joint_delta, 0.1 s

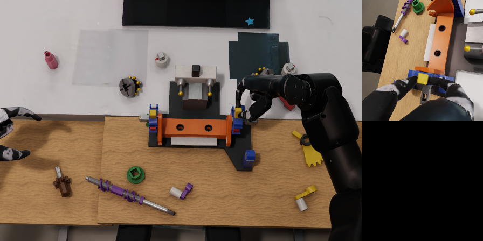R joints -66 -25 37 35 -17 11 64, 515 -93 123, -47 45 -76, 88 26 -40, 13, tips 10 95 161, 10 135 175, -5 101 117, -19 108 113, -38 117 111. L joints -33 84 -49 -5 -43 -11 -11, 400 315 183, -7 -82 -57, 98 -17 13, 60, tips 9 93 160, 11 171 162, 26 112 111, 34 109 111, 57 108 108. Camera 119 -9 1117, 35 3 -94, 10 -100 0

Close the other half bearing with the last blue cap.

R499502501503503502493487t500500500m500500500 L500500500500500500500504i500500500m500500500
